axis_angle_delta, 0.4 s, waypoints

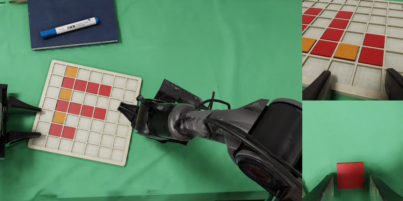R 221 -119 13, 20 -12 -97, -49 -87 1, 35. L 229 147 16, 3 -94 -34, -100 -4 2, 50. Camera 2 -6 865, 31 -12 -94, -4 -99 11

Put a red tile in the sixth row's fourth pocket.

right position: -0.2 0.0 0.0; rotation: -0.48 0.55 0.68 0.7; gripper: 2.0
left position: 0.0 1.2 -2.8; rotation: 1.00 0.06 -0.01 7.0; gripper: 5.0
